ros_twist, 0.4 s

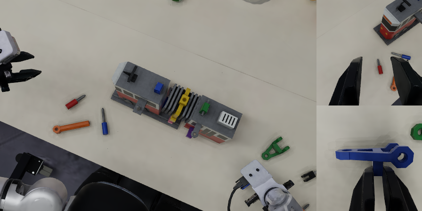R 233 -270 37, 26 13 -96, 86 -48 17, 9. L 243 309 255, 57 -46 -68, -63 -78 0, 35. Camera 105 -42 946, 23 10 -97, 40 -92 0

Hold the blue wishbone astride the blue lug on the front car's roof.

right_twist: {linear: {x: 0.006, y: 0.003, z: -0.033}, angular: {x: -0.01, y: -0.01, z: 0.00}}
right_gripper: {position: 0.000}
left_twist: {linear: {x: 0.000, y: 0.000, z: 0.000}, angular: {x: 0.00, y: 0.00, z: 0.00}}
left_gripper: {position: 0.035}
